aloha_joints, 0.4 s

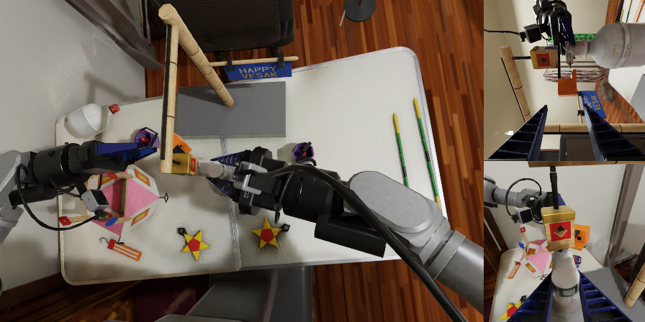R joints -46 -85 61 -123 -2 -23 -25, 333 -39 362, 23 96 -18, 97 -24 -4, 32. L joints -24 64 -29 -93 -17 -58 105, 374 98 375, 12 -99 1, -2 -1 -100, 52. Camera 284 -201 903, 11 19 -98, 0 -98 -19
[-0.422, 1.121, -0.515, -1.631, -0.291, -1.005, 1.824, 0.50, -0.798, -1.476, 1.073, -2.146, -0.026, -0.402, -0.428, 0.31]

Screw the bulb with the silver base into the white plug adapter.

[-0.480, 1.041, -0.569, -1.645, -0.329, -0.929, 1.807, 0.51, -0.798, -1.476, 1.073, -2.146, -0.026, -0.402, -0.428, 0.00]
